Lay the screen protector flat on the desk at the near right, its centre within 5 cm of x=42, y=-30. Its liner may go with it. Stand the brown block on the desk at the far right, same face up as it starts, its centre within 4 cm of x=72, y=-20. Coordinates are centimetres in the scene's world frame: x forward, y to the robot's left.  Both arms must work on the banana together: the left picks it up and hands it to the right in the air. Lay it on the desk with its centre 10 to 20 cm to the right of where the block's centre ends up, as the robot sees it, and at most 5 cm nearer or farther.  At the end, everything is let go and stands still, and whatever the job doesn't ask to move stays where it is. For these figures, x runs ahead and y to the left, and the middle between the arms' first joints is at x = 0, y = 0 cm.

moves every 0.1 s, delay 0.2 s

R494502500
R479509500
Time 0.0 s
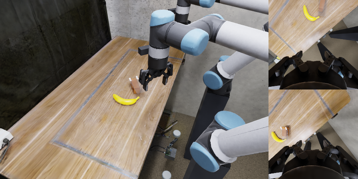C541 R568625513500600501590500544085 L522626396500600501590500543085

R457519498500502500500
R435532491
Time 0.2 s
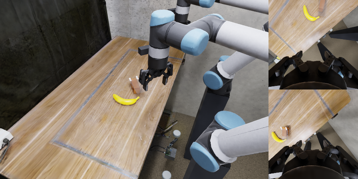C541 R566625513499600502590500544085 L522626396500600501590500543085

R419545480499503500500
R410559465499503500500
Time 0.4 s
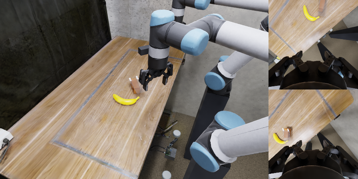C541 R558629512499600502590500543085 L522626396500600501590500543085

R410569449499504499500
R417576434499503499500
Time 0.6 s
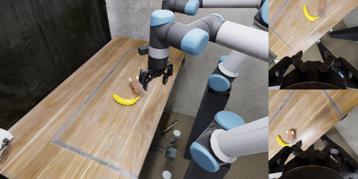C541 R542637508499600501591500542085 L522626396500600501590500543085

R430577426499503499500
R447573427
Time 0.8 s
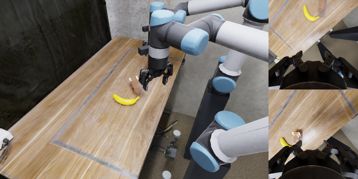C541 R526650499499600501592500539085 L522626396500600501590500543085

R464560438500502499500
R481540459
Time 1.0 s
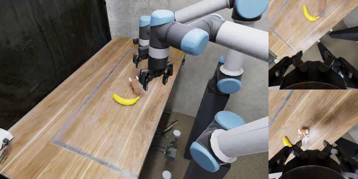C541 R513664485499600500593500538085 L522626396500600501590500543085

R492519481
R499506495
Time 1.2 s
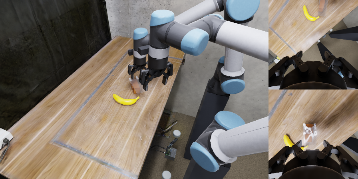C541 R507674475500600500593500537085 L522626396500600501590500543085

hold
R501501500
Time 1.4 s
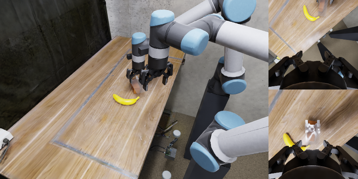C541 R505677472500600500593500537085 L522626396500600501590500543085

R501502500
R501501500
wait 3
R501506499
R500512499500501500500
R500517499
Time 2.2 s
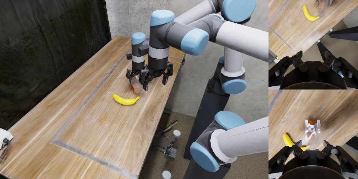C541 R505677472500600500593500537085 L522626396500600501590500543085

R500512500
R501512499
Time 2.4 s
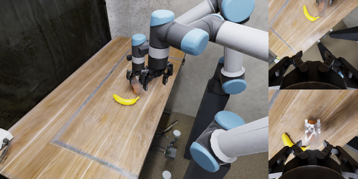C541 R505679472500600500593500536085 L522626396500600501590500543085

R500513500
R501517500
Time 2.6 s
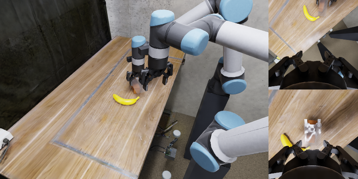C541 R505682472500600500593500536085 L522626396500600501590500543085

R501513500
R501510500
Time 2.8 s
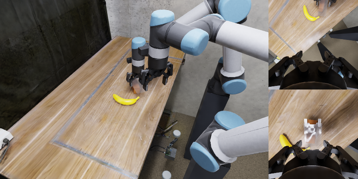C541 R505684472500600500593500536085 L522626396500600501590500543085

R500506500
R501505500
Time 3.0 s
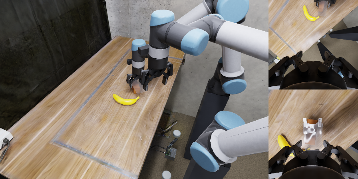C541 R505686472500600500593500536085 L522626396500600501590500543085

R501503500499500500466
R501503500499500500466
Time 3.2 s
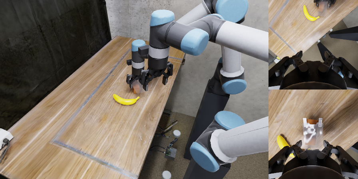C541 R505687472500600500593500536085 L522626396500600501590500543085

R501502500500500500467
R501502500500500500482
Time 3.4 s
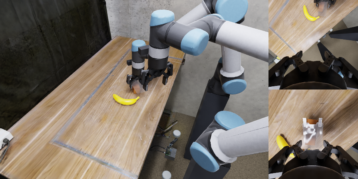C541 R505687472500600500593500536077 L522626396500600501590500543085

R501501500500500500485
R501501500500500500485
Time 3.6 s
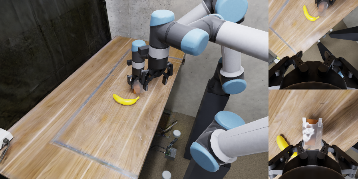C541 R505687472500600500593500536066 L522626396500600501590500543085

R501495500500500500485
R500489500
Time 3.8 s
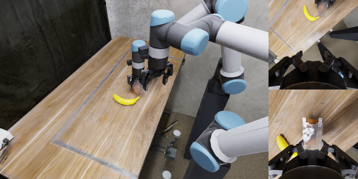C541 R505688472500600500593500536066 L522626396500600501590500543085

R500483500
R499481500
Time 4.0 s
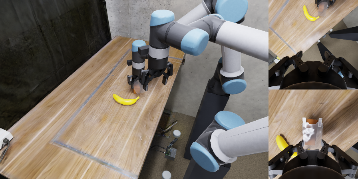C541 R506687472500600500593500536066 L522626396500600501590500543085

R499480500
R498480500
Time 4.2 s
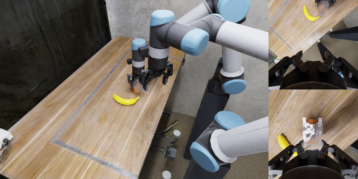C541 R506684471500600500593500536066 L522626396500600501590500543085

R498482500
R498488500
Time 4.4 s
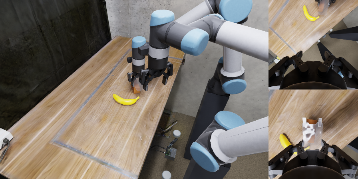C541 R506682471501600500593500536066 L522626396500600501590500543085

R498493500
R498496500
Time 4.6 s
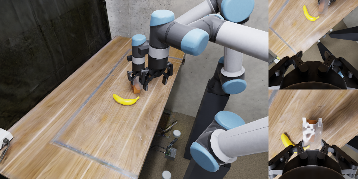C541 R506679471501600500593500536066 L522626396500600501590500543085

R498496500
R499497500
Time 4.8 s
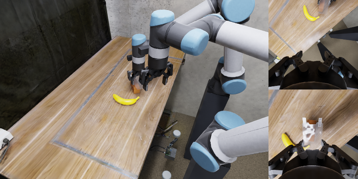C541 R506679471500600500593500536066 L522626396500600501590500543085

R499498500
hold
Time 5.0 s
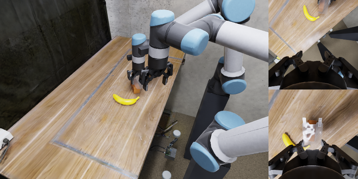C541 R506678471500600500593500536066 L522626396500600501590500543085

hold
hold
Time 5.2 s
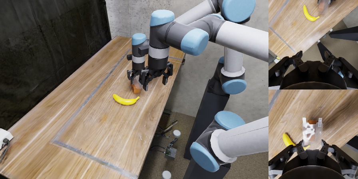C541 R506678472500600500593500536066 L522626396500600501590500543085

hold
R503501509
R511506534
R525512566
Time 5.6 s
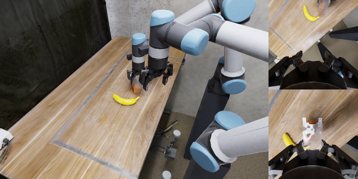C541 R506678472500600500593500536066 L522626396500600501590500543085

R542518592
R559520603
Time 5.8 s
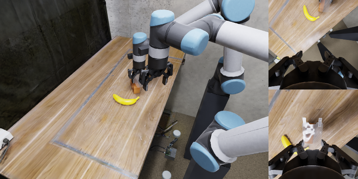C541 R508679479500600500593500536066 L522626396500600501590500543085

R571522601
R577522589
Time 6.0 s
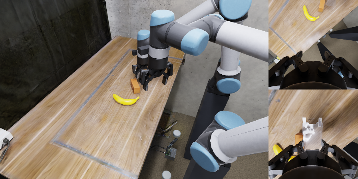C541 R516682496500600500593500536066 L522626396500600501590500543085

R575520571
R564516550
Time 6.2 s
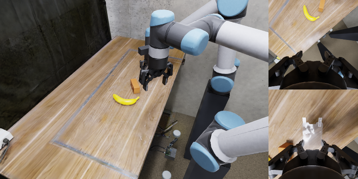C541 R529686514500600500593500536066 L522626396500600501590500543085

R542510528
R520505511
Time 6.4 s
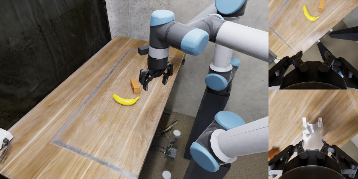C541 R542689527500600500593501536066 L522626396500600501590500543085

R506502502
R502501500
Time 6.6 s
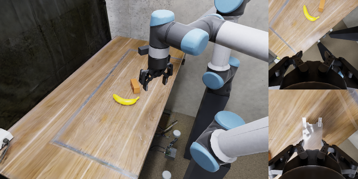C541 R549691531499600500593501536066 L522626396500600501590500543085

hold
hold
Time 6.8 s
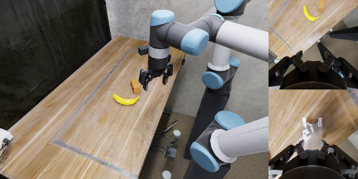C541 R550691532500600500593501536066 L522626396500600501590500543085

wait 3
R500506500
R500511500
R500511500
R500509499
